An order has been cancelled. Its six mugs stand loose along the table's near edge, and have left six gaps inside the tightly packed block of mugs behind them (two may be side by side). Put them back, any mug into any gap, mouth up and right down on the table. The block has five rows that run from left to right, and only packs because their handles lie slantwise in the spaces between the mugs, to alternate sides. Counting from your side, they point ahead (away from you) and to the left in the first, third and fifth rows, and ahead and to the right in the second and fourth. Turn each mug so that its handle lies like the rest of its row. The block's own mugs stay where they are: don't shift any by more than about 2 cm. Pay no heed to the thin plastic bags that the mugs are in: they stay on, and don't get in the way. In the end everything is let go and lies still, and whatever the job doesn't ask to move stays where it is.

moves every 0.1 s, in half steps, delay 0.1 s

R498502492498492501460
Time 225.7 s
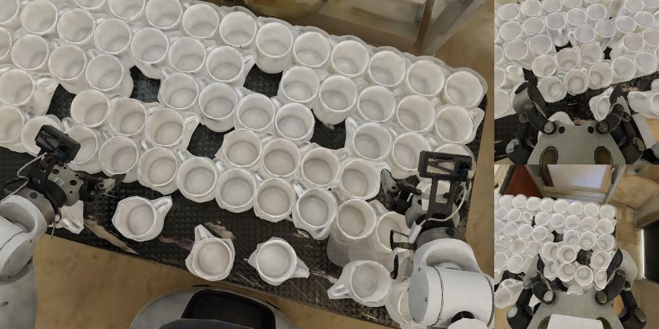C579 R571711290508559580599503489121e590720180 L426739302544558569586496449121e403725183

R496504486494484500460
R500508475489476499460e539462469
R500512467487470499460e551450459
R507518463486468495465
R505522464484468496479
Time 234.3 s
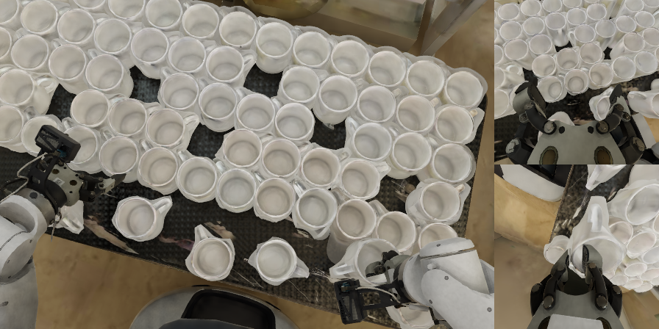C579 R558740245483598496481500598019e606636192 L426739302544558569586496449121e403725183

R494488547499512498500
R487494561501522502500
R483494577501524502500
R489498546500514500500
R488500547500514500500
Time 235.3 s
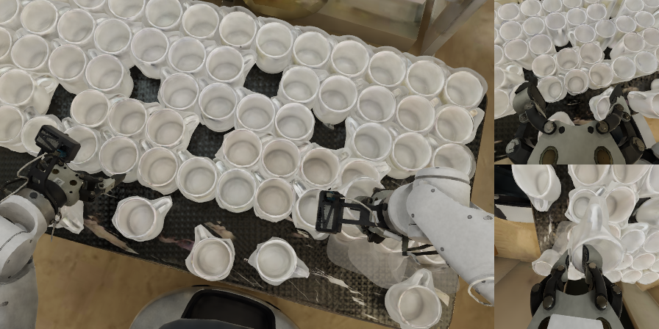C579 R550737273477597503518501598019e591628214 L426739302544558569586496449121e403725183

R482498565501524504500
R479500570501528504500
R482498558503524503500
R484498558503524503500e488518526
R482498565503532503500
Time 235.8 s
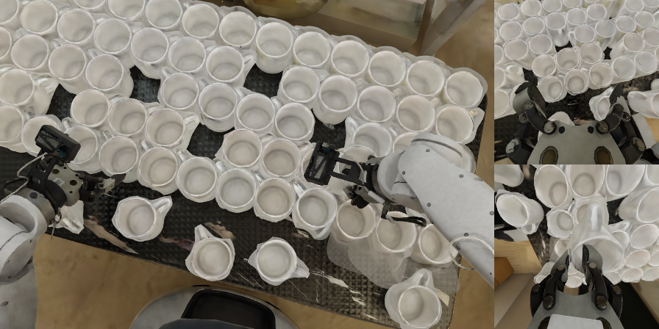C579 R546737289475596510540501592019e585630223 L426739302544558569586496449121e403725183

R484498550503522503500
R483498546503522503500
R484498556503532505500
R487496543503520503500
R486498535503520503500
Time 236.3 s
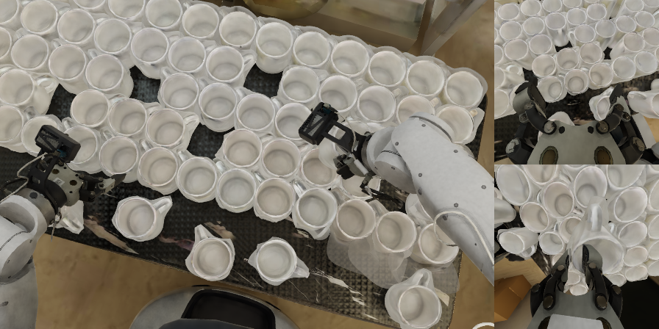C579 R542737302475595519562501579019e582634229 L426739302544558569586496449121e403725183

R487498537503526505500e499518511
R488496534503522503500e501518510
R489498530503520503500
R493500527505522503500
R492498523503518503500
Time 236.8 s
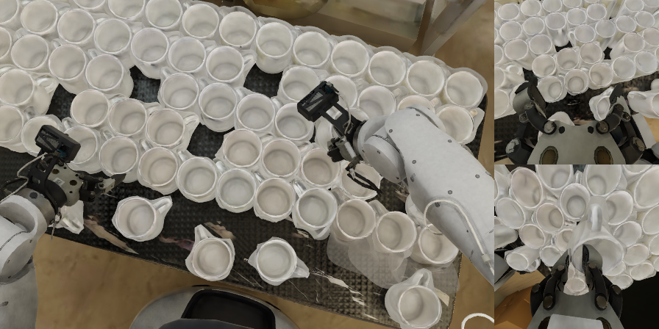C579 R540738310477594526576501565019e580637232 L426739302544558569586496449121e403725183

R492498517503514503500
R493498512502508501500
R494498510502512501500
R495500512503518503500
R493500514505520503500
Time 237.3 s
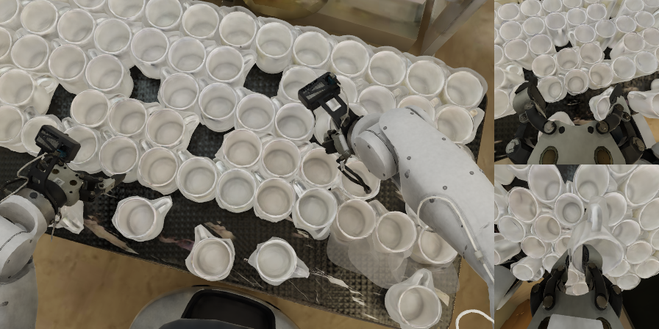C579 R539738313479593530584501554019e580638233 L426739302544558569586496449121e403725183

R492500510503514503500
R493500504502506501500
R497500503502504501500
hold
hold
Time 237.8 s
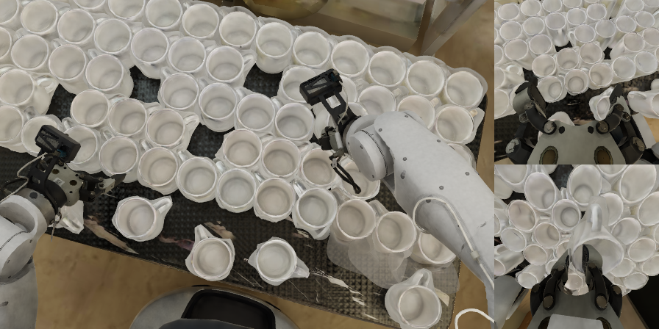C579 R538739315481592534589501546019e579639233 L426739302544558569586496449121e403725183

R499496502
R499496502
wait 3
R500506500
R498516501
R499522498
R501522496
R507518494
